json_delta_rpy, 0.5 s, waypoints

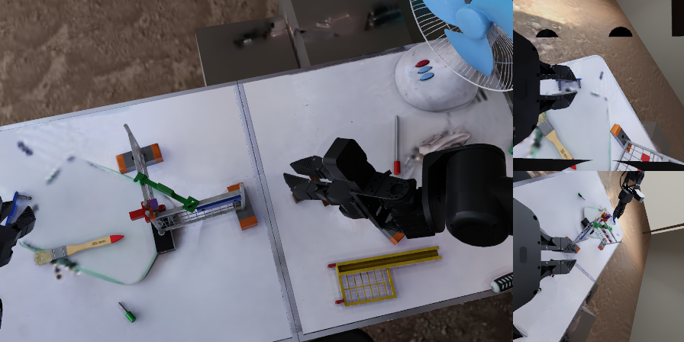R 425 -149 207, 58 43 -69, 60 -80 0, 18. L 582 385 57, 61 -13 -78, -53 -80 -28, 28. Camera 150 21 1112, 32 -11 -94, -33 -94 0

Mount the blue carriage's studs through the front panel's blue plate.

{"right": {"position": {"x": 0.0, "y": -0.1, "z": 0.1}}, "left": {"position": {"x": 9.4, "y": 27.3, "z": -2.9}, "rotation": {"roll": -3.1, "pitch": 8.3, "yaw": 7.5}}}
